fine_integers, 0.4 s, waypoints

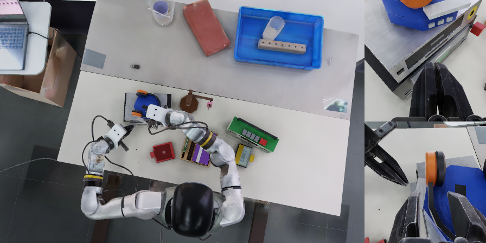R 299 199 169, 7 81 -58, 100 -9 0, 26. L 257 258 111, 67 -54 -51, -63 -78 -1, 0. Camera 106 41 1333, 16 2 -99, 14 -99 0
29926,19886,16899,-17364,-15919,-8937,2608,25708,25795,11100,23312,-8353,13374,0

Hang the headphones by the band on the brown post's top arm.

29902,20466,16484,-17307,-15982,-8948,2552,25468,25546,11086,23178,-8354,13387,0
